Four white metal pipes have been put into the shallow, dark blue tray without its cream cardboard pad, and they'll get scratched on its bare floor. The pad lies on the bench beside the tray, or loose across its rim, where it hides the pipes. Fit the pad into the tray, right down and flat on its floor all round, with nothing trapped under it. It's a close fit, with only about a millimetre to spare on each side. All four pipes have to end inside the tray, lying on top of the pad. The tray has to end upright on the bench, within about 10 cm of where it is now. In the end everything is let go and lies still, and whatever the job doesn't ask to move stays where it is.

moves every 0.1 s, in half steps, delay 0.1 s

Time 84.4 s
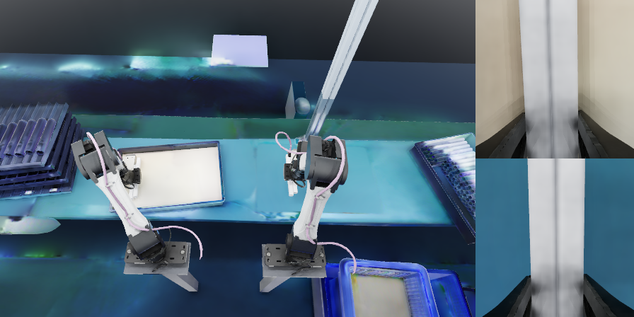C559 R558761381500593536600501496035 L389778384499593536600498509036

R434498512502510494490 L496512499499500502508
R436496513501510496490 L497480497
R439496514502510494490 L499450497
R438496518502510494490 L499422497
R460498515502510494490 L498418499
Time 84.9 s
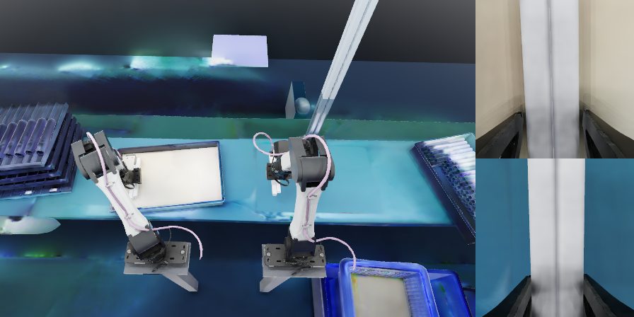C559 R542761382499593537600501499035 L389777384499594535600498509045

R461502513499510496490 L488410491502500501540
R457506508498510495490 L484416473500500500540
R443508509498508493490 L482412462497500497525
R455512507496508492490 L487428465497502497505
R456518503494508494490 L480432463499504497500
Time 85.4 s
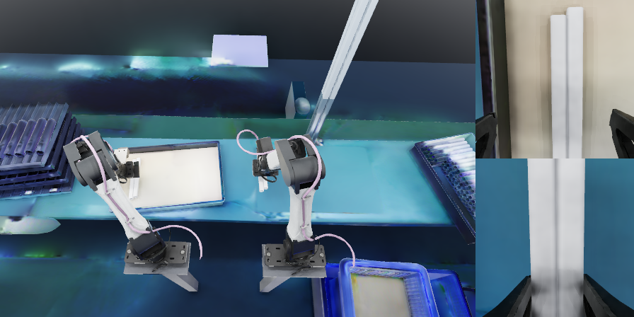C559 R528758385497592540600502501035 L384761383496593537599500511088

R457520501495510492490 L478436456501506496500
R445520504495508492490 L465430449504506495500
R432518505495506492490 L475440463503506497500
R430518506495506492490 L497458480503508497500
R436518506495508490490 L514476492501508496500
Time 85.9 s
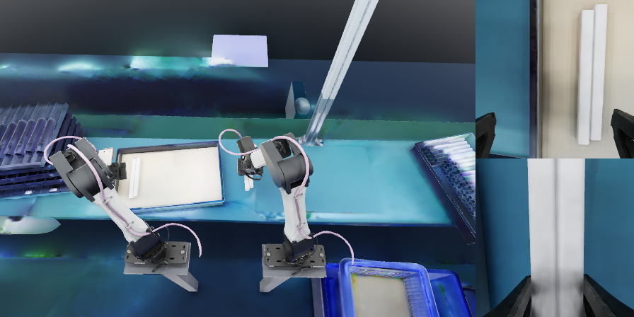C559 R512758387496592539600503504035 L376752376495592538599500513089

R438520505495508490490 L517480500501508496500
R441522504495508490490 L515478501503506497500
R441522504495508490490 L514478503503506497500
R441522504496508488490 L509478503503506499500
R440522506496508488490 L508484503
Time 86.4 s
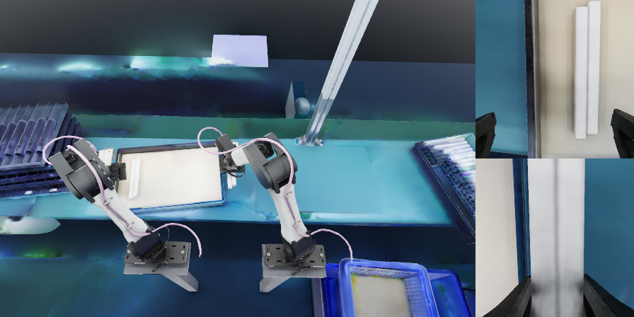C559 R494758389494592539600504507035 L377751376497592538599499511089

R440522506496506488490 L504494499
R443524505496506488490
R443524505497506486490
R444526503497506486490
R444534503497506486490
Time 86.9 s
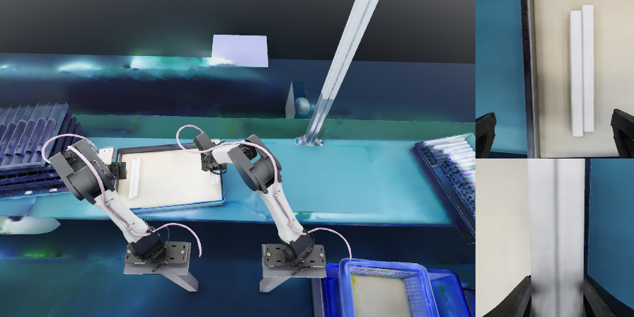C559 R474758391492592538599504510035 L378749376498592538600498509089

R447544504497506486490
R454550504497506486490
R478576503497508486490
R498596499499508485490
R513604500499508485490
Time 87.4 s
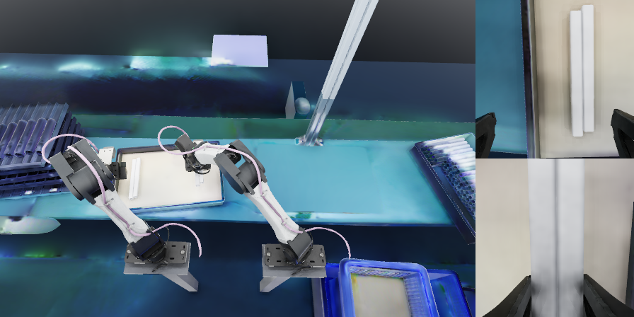C559 R460764392492593537599504512035 L378749376498592538600498509089

R518594504500508487490
R513574511505508491490
R506542517508508495490
R503524520510508497490
R504516518508506495514
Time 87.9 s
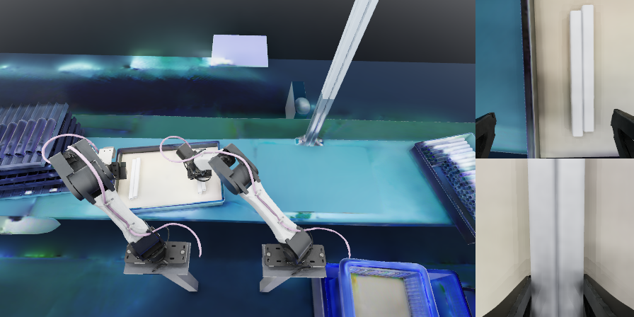C559 R461776390495594534599501511035 L378749376498592538600498509089

R507516515508506495511
R511490510506506494508
R517464506505506491500
R516436504503506492500
R514436503503504492500
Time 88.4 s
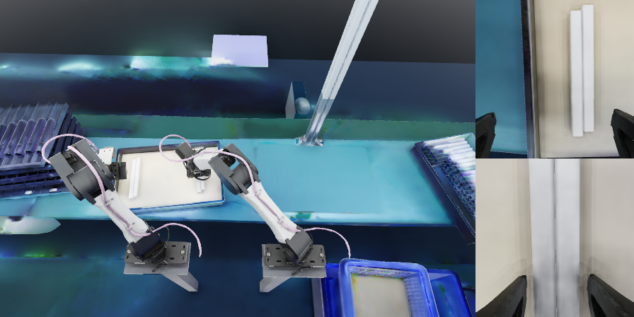C559 R461774391496593536599500510045 L378749376498592538600498509089

R520416499504504495540
R529412489504504495540
R541416481503504492526
R537434486503504492506
R536448488505504493500
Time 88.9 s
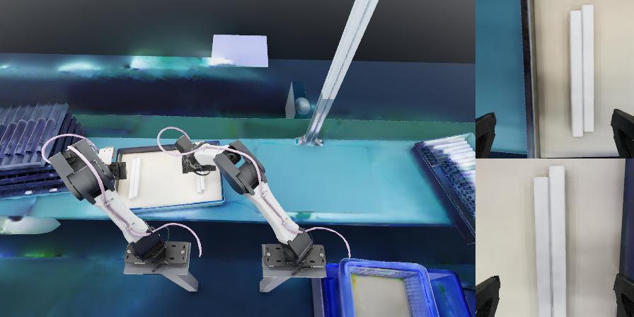C559 R463760390495593538600501510087 L378749376498592538600498509089

R542462485503504492500
R545470482503504492500
R536468490504504495500
R531466496506504496500
R525468503507504498500
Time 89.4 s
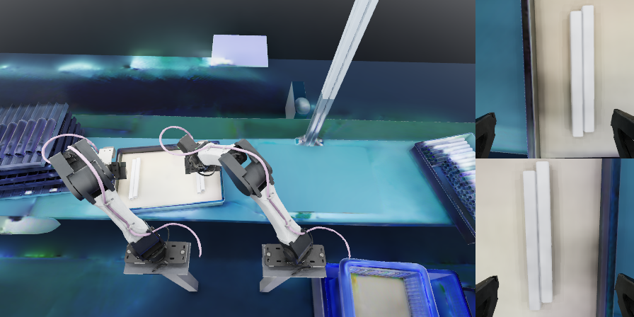C559 R468753386497593537600500510088 L378749376498592539600499509089

R525472503505504498500
R525474503506502496500
R523474502506502496500
R523476502506502496500
R519478505506502496500
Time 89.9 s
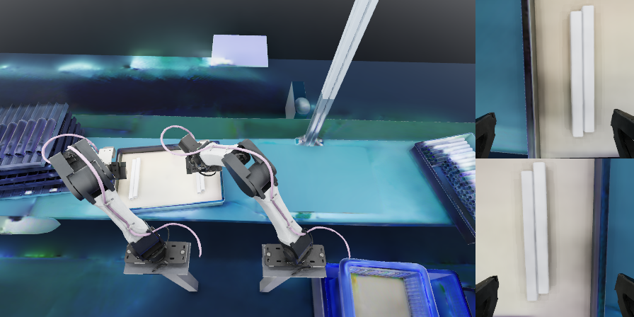C559 R469751385496592538600500510088 L378749376498592539600499509089

R517484506506502496500
R517486506506502496500
R517488506506502496500
R516486508505502498500
R514486509505502498500
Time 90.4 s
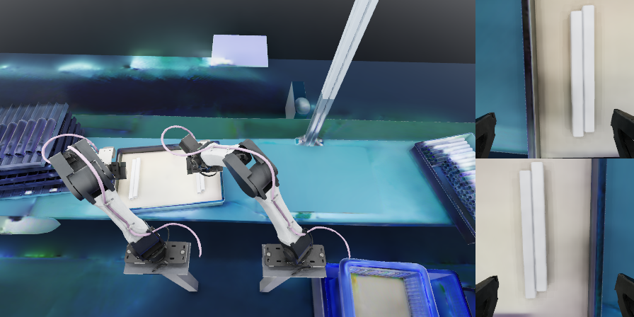C559 R470750384497592538600500510088 L378749376498592539600499509089

R510486508
R508492507
R508500503
R508504503
R506504502
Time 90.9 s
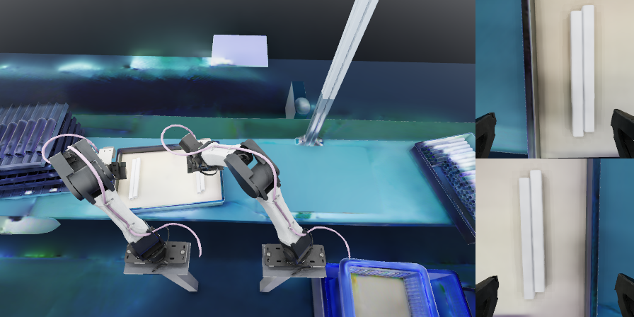C559 R471748385497591541600499509088 L378749376498592539600499509089

hold
hold
hold
hold
hold
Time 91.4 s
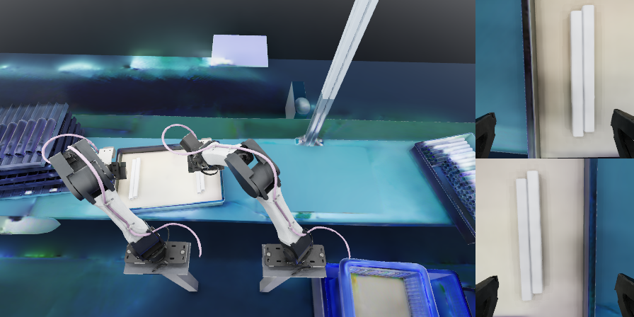C559 R471748386498591541600499509088 L378749376498592539600499509089

hold
hold
hold
hold
hold
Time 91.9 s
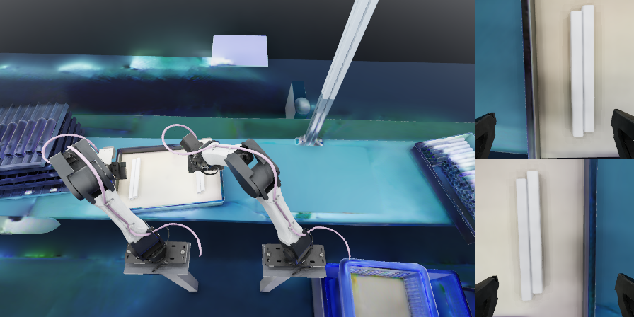C559 R471748386498591541600499509088 L378749376498592539600499509089

hold
hold
hold
hold
hold
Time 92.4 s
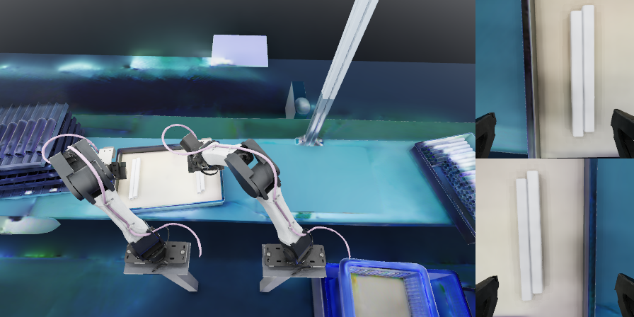C559 R471748386498591541600499509088 L378749376498592539600499509089

done
